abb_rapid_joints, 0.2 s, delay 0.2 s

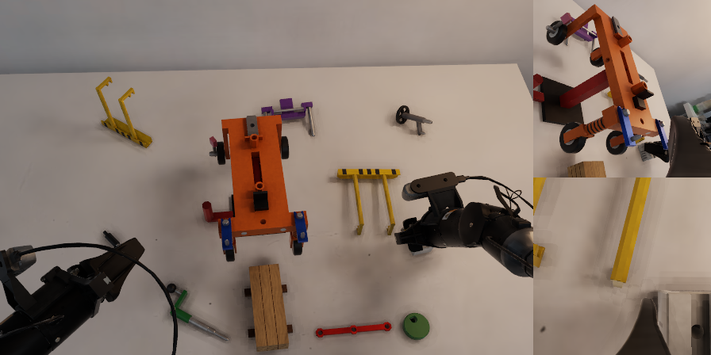R joints 4 100 -53 18 21 -24, 389 -260 37, 42 8 -91, 20 -98 0, 50. L joints 14 46 -29 -84 53 44, 259 188 269, 77 -59 -24, -19 -58 79, 24. Camera 15 26 813, 54 -2 -84, -3 -100 0
T_ROB_R: MoveAbsJ [3.9,100.1,-53.5,17.7,21.3,-23.8], vmax, fine, tool0;
T_ROB_R: g_MoveTo 50.4;
T_ROB_L: MoveAbsJ [14.3,46.4,-29.2,-84.5,53.1,43.5], vmax, fine, tool0;
T_ROB_L: g_MoveTo 24.1;

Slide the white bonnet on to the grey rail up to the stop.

T_ROB_R: MoveAbsJ [4.0,102.8,-54.2,20.1,19.8,-26.1], vmax, fine, tool0;
T_ROB_R: g_MoveTo 50.9;
T_ROB_L: g_MoveTo 23.8;
